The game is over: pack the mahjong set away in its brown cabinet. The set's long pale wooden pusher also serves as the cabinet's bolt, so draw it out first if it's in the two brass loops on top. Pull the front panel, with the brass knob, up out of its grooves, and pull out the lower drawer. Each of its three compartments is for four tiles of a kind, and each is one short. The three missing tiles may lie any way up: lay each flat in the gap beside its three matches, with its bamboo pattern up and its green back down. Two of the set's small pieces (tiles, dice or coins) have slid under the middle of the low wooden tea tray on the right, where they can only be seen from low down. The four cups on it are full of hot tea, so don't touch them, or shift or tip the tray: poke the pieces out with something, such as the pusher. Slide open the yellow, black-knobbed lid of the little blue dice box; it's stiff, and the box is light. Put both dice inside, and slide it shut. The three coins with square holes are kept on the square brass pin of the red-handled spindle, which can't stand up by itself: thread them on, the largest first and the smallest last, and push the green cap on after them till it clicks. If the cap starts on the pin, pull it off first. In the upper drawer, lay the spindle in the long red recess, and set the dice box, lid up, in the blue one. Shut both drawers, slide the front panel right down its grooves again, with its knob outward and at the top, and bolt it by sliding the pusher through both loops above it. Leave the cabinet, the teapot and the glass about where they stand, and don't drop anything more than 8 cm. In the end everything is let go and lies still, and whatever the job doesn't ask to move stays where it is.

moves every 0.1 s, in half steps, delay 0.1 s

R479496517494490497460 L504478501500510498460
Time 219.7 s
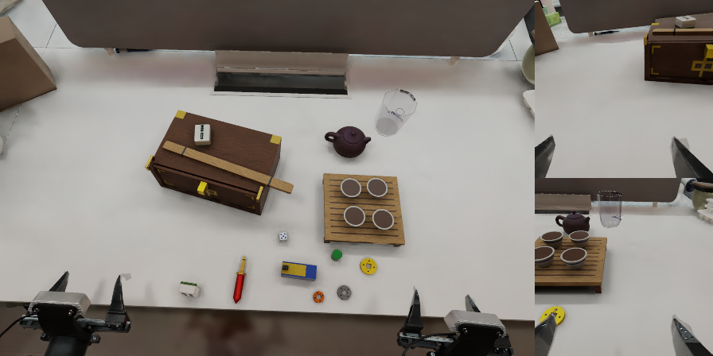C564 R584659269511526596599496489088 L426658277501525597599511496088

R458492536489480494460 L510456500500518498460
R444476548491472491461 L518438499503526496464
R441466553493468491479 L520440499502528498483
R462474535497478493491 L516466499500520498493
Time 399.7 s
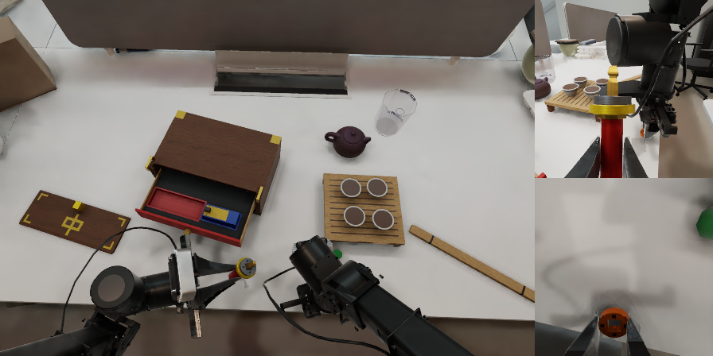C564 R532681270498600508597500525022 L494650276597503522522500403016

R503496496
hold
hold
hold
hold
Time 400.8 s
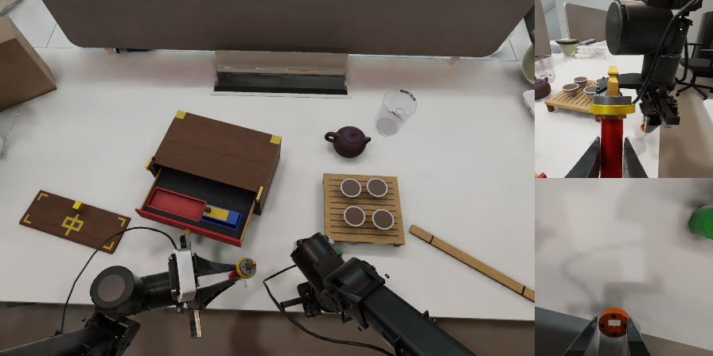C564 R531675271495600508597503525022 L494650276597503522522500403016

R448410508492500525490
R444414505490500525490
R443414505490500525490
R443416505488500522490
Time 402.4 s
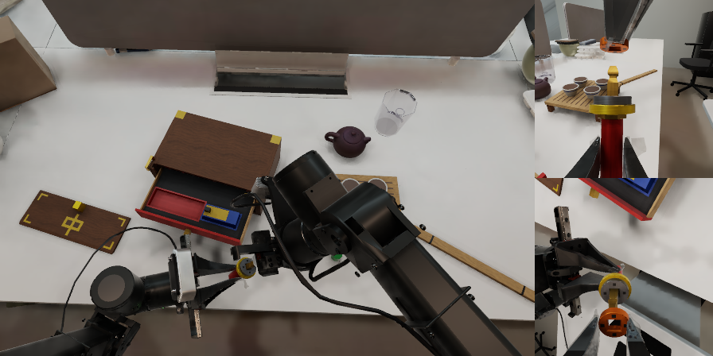C564 R503633278452588498586547519022 L494650276597503522522500403016

R491498503
R492498501
R494500501
R494500501
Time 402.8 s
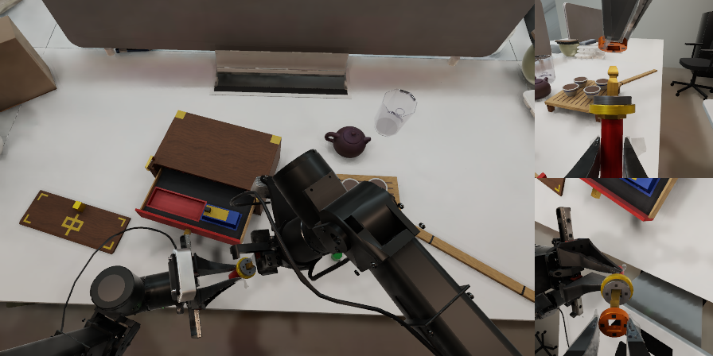C564 R503633278451587497585548519022 L494650276597503522522500403016

hold
hold
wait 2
R496508497
R493516495500502500490
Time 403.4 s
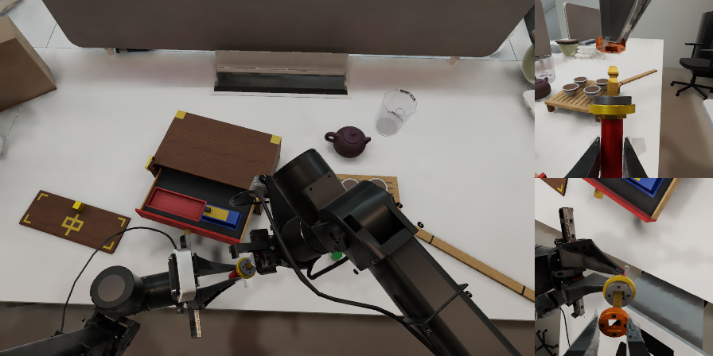C564 R502633278450587497585549520022 L494650276597503522522500403016

R495512495
R497500495
R498500498
R496508497
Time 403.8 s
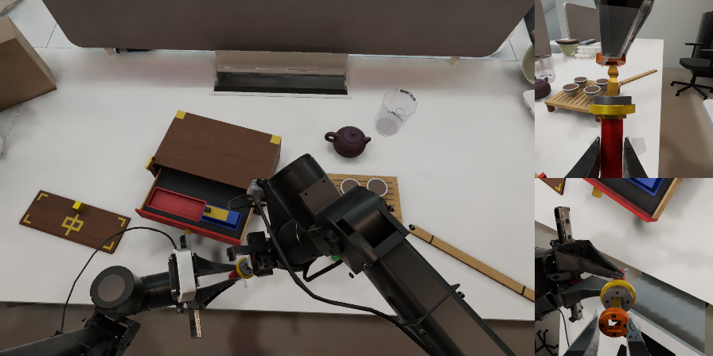C564 R501635278450587497585549519022 L494650276597503522522500403016

R494512497
R494512497
R492516497
R490520498
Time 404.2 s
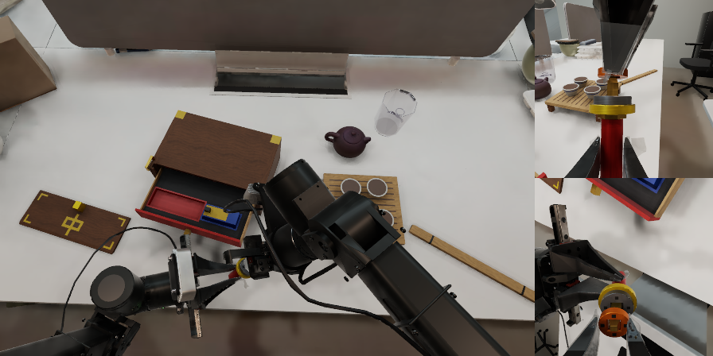C564 R499638277450587496585550519022 L494650276597503523523500403016

R494512499
hold
R502500500500502498514
R502500500500502498511
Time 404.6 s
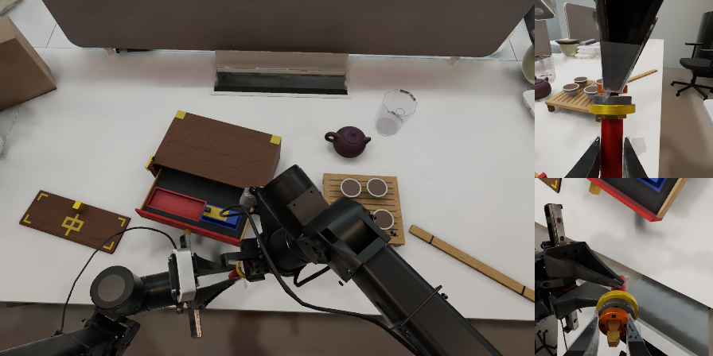C564 R498640277450586497585550519023 L494650276597503523523500403016

R502500500500502498508
hold
hold
hold
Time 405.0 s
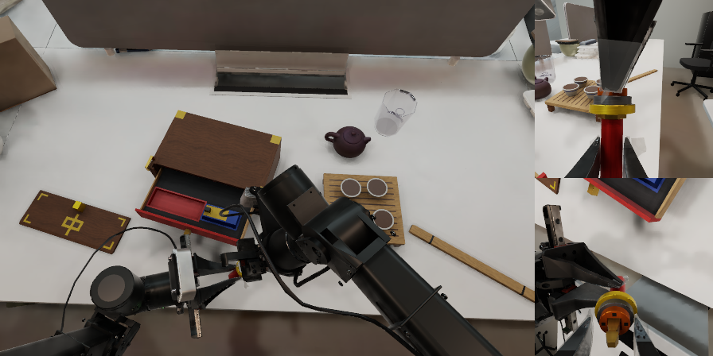C564 R498640277450587497585549519032 L494650276597503523523500403016

R516472502
R530446505
R534446505
R548490505503502492500
